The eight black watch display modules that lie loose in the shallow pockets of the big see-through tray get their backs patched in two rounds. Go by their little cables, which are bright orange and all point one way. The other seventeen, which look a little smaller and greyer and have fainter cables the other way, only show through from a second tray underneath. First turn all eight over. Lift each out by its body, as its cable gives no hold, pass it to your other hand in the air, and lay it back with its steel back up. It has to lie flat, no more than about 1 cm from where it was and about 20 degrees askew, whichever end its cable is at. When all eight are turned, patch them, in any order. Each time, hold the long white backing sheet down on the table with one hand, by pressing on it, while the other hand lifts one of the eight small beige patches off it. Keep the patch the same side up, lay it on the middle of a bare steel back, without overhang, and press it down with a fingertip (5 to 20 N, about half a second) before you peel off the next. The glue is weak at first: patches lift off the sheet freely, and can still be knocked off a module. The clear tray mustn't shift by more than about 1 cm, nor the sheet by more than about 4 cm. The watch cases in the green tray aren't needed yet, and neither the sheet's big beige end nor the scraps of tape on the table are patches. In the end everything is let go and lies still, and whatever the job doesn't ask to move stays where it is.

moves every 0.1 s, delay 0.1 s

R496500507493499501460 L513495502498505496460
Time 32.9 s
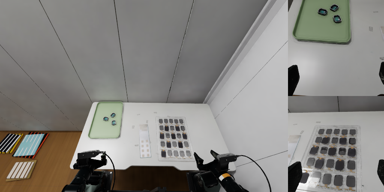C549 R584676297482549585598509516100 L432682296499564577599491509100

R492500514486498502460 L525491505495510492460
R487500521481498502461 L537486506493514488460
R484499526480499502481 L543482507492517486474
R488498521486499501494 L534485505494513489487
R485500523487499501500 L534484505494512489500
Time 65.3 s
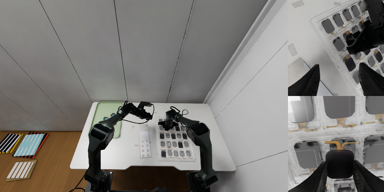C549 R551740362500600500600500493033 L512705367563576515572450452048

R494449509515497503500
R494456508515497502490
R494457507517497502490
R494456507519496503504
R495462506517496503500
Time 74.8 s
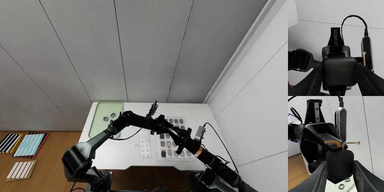C549 R535642315423486562559519578033 L536644315596523487524403507042

R500500500500500500504
R499500500500500500514
R499500500500500500513
R500500500500500500508
hold
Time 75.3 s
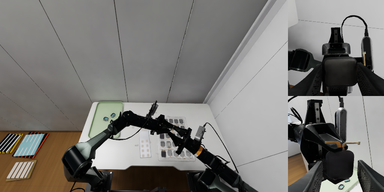C549 R535642315423486562559519578045 L536644315596523487524403507042

hold
hold
R506502495
R513503491
R521501502499505501500
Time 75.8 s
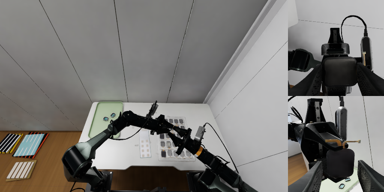C549 R535643314422486562559520578046 L536644315596523487524403507042

R528497515499510501500
R527500527497513500500
R524503531495514499500
R519503529496512498500
R520507532494513498500 L496500502501501500490
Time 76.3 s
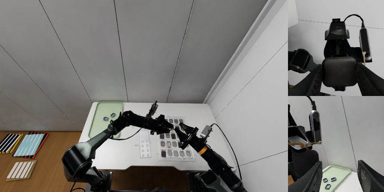C549 R546644322433489573570523567046 L536644315596523487524403507042

R523511535492515497500 L493500504503501501490
R521511532492514497500 L492501505503501501504
R523514531491515496500 L497507509508504503500
R525516532490515495500 L502513512513506505490
R523515528491513495500 L504515512514507506490
